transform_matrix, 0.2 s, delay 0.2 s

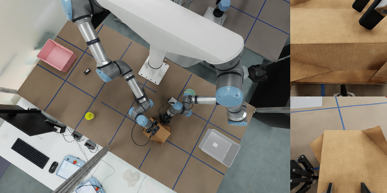R 539 309 154, 8 49 -87, 99 -17 0, 59. L 460 353 39, 67 -11 -73, -17 -99 -1, 0. Camera 445 151 1362, -10 -6 -99, -50 87 0
right matrix: 0.145 0.986 0.085 0.539 0.856 -0.168 0.489 0.309 0.496 0.002 -0.868 0.154; gripper: 0.059
left matrix: 0.719 -0.167 0.675 0.460 -0.127 -0.986 -0.109 0.353 0.683 -0.007 -0.730 0.039; gripper: 0.000

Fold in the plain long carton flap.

right matrix: 0.146 0.986 0.085 0.539 0.856 -0.169 0.488 0.309 0.495 0.002 -0.869 0.154; gripper: 0.060
left matrix: 0.719 -0.169 0.675 0.448 -0.127 -0.986 -0.111 0.353 0.684 -0.006 -0.730 0.054
